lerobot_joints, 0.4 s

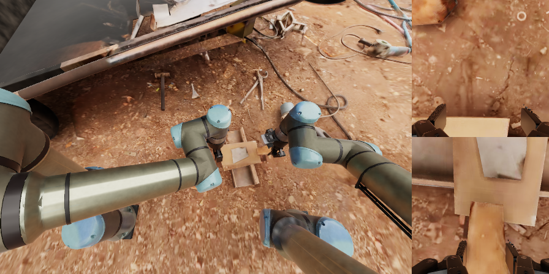R joints 84 -101 137 -127 -91 69, 343 -305 92, 0 0 -100, 96 27 0, 48. L joints 23 -74 110 -126 -90 9, 330 -37 89, 0 1 -100, 97 26 0, 87. Camera 89 -14 759, 43 3 -90, 3 -100 -2
{"right_j1.pos": 83.7, "right_j2.pos": -100.6, "right_j3.pos": 137.3, "right_j4.pos": -126.5, "right_j5.pos": -90.6, "right_j6.pos": 69.1, "right_grip.pos": 55, "left_j1.pos": 23.2, "left_j2.pos": -74.2, "left_j3.pos": 109.7, "left_j4.pos": -125.5, "left_j5.pos": -90.5, "left_j6.pos": 8.9, "left_grip.pos": 99}

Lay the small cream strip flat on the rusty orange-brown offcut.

{"right_j1.pos": 101.1, "right_j2.pos": -95.6, "right_j3.pos": 133.5, "right_j4.pos": -127.7, "right_j5.pos": -90.4, "right_j6.pos": 86.6, "right_grip.pos": 9, "left_j1.pos": 30.5, "left_j2.pos": -87.0, "left_j3.pos": 125.0, "left_j4.pos": -128.4, "left_j5.pos": -90.7, "left_j6.pos": 22.7, "left_grip.pos": 99}
